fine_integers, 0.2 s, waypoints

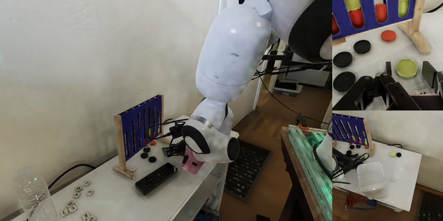R 557 -69 19, 74 -45 -50, -54 -84 -4, 49. Camera 336 571 515, 31 -85 -42, -94 -35 0
55734,-6948,1930,24106,-7451,14170,4912

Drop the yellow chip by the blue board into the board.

56270,-7530,1278,23983,-7230,13820,4848
